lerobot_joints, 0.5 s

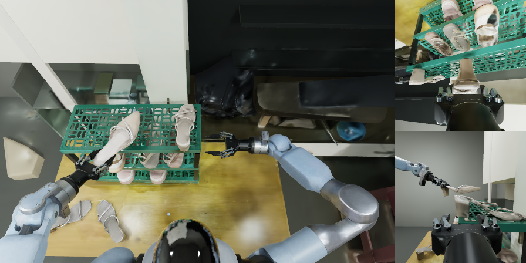R joints -131 -30 82 93 99 24 -60, 460 -58 484, 0 100 0, 100 0 1, 69. L joints 18 63 15 -134 61 -3 -30, 380 314 560, 83 -35 -44, 40 92 2, 57. Camera 22 -17 1361, 49 0 -87, 1 -100 1
{"right_j1.pos": -130.9, "right_j2.pos": -30.3, "right_j3.pos": 82.1, "right_j4.pos": 93.2, "right_j5.pos": 98.6, "right_j6.pos": 23.5, "right_j7.pos": -60.2, "right_grip.pos": 67, "left_j1.pos": 18.4, "left_j2.pos": 62.7, "left_j3.pos": 14.6, "left_j4.pos": -133.6, "left_j5.pos": 61.3, "left_j6.pos": -3.0, "left_j7.pos": -29.9, "left_grip.pos": 56}

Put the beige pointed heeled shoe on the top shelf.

{"right_j1.pos": -130.9, "right_j2.pos": -30.3, "right_j3.pos": 82.1, "right_j4.pos": 93.2, "right_j5.pos": 98.6, "right_j6.pos": 23.5, "right_j7.pos": -60.2, "right_grip.pos": 68, "left_j1.pos": 44.7, "left_j2.pos": 62.2, "left_j3.pos": -8.8, "left_j4.pos": -125.4, "left_j5.pos": 34.8, "left_j6.pos": -8.0, "left_j7.pos": -0.6, "left_grip.pos": 16}
